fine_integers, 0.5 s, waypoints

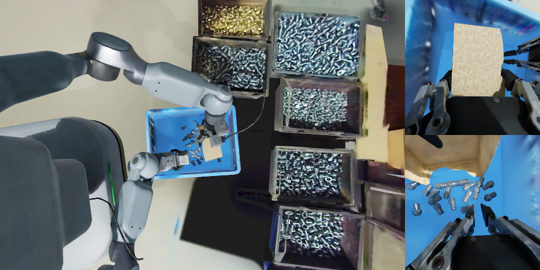R 328 46 18, 47 -1 -88, -3 -100 0, 17. L 435 89 87, -16 -44 -88, -97 -7 21, 79. Camera 400 56 1058, 2 8 -100, 98 -18 0
32836,4575,1811,30431,-479,7543,1693,43482,8892,8715,19968,-17766,2486,7912

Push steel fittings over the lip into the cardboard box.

36638,6331,1681,29958,114,9398,1820,43284,8905,8517,19999,-17787,2429,7578
